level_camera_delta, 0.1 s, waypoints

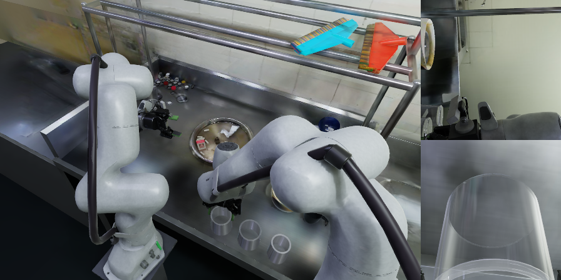R 44 939 557, -3 99 -14, 96 -1 -29, 87. L -135 759 889, 94 -6 -33, -6 -100 2, 87. Camera 984, 0 69 73, 100 0 0

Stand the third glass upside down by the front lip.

R515438525500500500501 L500500501500501500501
